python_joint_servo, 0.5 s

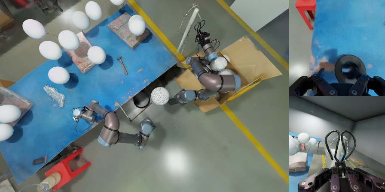R joints -128 -95 -127 34 107 164, 430 -693 478, 92 -36 -16, -32 -91 25, 17. L joints 118 -50 86 -135 -76 125, 548 801 118, 2 28 -96, 100 -9 0, 88. Camera 134 157 1486, 12 -5 -99, -61 -79 -4
right.servo_j([-2.239, -1.661, -2.225, 0.586, 1.861, 2.856])
right.gripper.move(0.017)
left.servo_j([2.068, -0.872, 1.501, -2.364, -1.333, 2.189])
left.gripper.move(0.088)

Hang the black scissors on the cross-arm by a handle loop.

right.servo_j([-2.254, -1.687, -2.203, 0.594, 1.887, 2.850])
right.gripper.move(0.000)
left.gripper.move(0.087)
